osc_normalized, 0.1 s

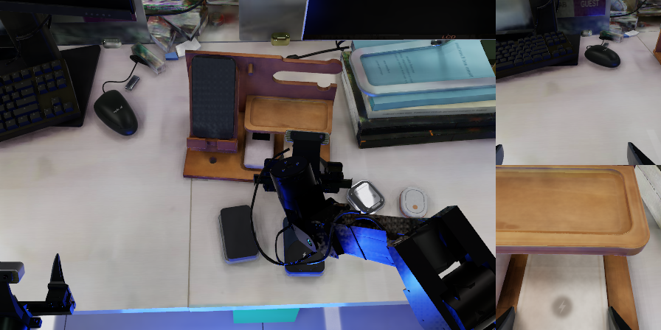R 457 -131 26, 85 -8 -52, -9 -100 1, 66. L 239 305 123, 97 1 -25, -1 -100 -5, 88. Camera -14 -13 854, 49 -2 -87, -3 -100 1

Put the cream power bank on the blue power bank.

[0.001, -0.002, 0.003, 0.000, 0.000, 0.000, -0.04, 0.000, 0.000, 0.000, 0.000, 0.000, 0.000, -1.00]
